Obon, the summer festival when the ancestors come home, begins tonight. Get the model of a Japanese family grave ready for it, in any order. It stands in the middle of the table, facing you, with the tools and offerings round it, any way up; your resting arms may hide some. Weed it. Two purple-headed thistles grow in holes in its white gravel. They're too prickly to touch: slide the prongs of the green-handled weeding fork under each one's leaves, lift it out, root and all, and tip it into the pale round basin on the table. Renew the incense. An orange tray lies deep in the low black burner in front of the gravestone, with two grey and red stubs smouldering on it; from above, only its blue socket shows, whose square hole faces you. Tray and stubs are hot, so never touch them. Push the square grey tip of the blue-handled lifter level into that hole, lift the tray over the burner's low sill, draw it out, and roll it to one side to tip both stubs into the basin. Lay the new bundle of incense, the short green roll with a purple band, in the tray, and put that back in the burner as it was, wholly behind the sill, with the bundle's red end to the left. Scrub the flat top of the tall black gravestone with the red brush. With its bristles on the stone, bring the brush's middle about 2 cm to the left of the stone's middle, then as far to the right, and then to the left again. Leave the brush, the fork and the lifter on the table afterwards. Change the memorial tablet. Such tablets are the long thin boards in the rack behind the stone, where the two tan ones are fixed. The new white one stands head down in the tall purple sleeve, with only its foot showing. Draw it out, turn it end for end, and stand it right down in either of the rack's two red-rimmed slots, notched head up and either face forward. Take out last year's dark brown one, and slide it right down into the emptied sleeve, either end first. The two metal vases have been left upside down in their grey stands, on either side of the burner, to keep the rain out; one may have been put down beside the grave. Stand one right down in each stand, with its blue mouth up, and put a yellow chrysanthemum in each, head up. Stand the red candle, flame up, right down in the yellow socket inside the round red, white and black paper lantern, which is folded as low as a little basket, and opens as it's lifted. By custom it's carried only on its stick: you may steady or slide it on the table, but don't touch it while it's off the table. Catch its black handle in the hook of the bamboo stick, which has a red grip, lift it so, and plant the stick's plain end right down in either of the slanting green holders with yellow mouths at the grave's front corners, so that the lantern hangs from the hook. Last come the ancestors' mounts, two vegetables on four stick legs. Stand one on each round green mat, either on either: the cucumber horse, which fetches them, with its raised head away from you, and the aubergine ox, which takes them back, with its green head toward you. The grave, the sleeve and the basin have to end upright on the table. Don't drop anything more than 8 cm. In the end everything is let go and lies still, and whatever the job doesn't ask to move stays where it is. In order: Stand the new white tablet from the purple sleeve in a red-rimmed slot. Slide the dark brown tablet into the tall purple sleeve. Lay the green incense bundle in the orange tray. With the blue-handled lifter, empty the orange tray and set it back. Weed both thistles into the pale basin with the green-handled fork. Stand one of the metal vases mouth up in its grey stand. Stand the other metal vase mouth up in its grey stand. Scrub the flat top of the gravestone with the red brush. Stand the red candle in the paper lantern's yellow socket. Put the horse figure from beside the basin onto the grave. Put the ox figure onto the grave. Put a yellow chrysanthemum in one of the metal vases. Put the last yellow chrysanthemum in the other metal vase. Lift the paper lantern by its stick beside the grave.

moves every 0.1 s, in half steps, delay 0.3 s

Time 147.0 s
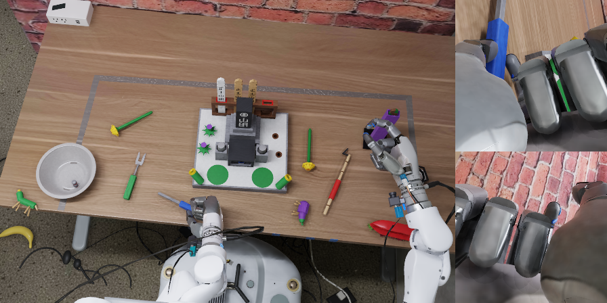C568 R585758369414475545464467413022e587779228 L474832341425549544549497587012e426784234

L506502499
L506500499
L506500499
L506500499
